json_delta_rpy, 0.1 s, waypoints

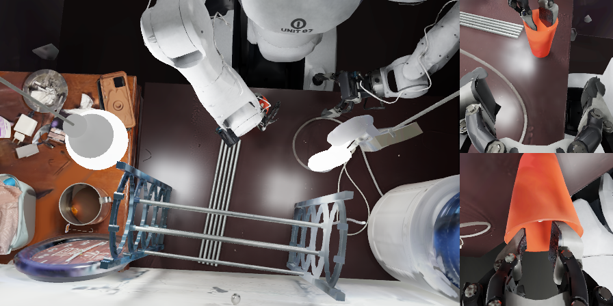R 243 -64 36, -29 24 -93, -76 -65 7, 27. L 220 101 98, 17 -92 -36, -98 -18 0, 102. Camera 584 -132 1333, -15 -1 -99, -5 100 0

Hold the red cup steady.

{"right": {"position": {"x": 0.4, "y": -1.6, "z": 25.9}, "rotation": {"roll": 0.1, "pitch": -0.1, "yaw": -0.1}}, "left": {"position": {"x": 0.2, "y": 0.6, "z": -0.4}, "rotation": {"roll": -0.1, "pitch": -0.2, "yaw": 0.0}, "grip": 0.86}}
